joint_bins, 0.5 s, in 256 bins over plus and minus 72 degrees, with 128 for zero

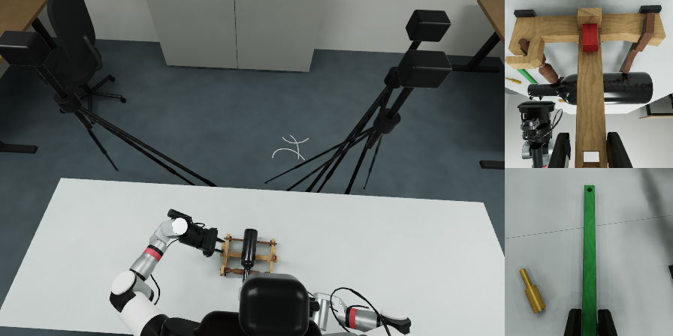R joints -34 -60 72 -114 -30 24 -93, 151 -87 21, 11 70 -70, 99 -15 0, 13. L joints -49 60 -32 -78 111 70 -3, 361 177 168, -2 -58 -82, 100 -4 0, 28. Camera 72 29 1395, 50 2 -87, 7 -100 1

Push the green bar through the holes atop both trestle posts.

130 122 124 116 129 134 132 0 128 128 128 128 128 128 128 0
